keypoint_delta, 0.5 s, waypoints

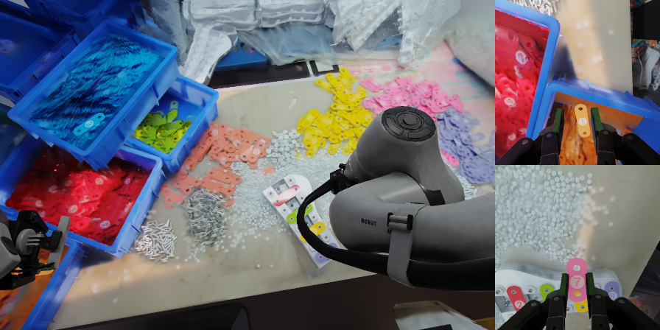R 220 699 231, 1 100 -3, 44 -3 -90, 25. L -397 641 114, 2 100 0, 1 0 -100, 36. Camera 790, 0 90 44, 100 0 0

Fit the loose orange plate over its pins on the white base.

R467511457511499480493500527 L434537493500500505491500496
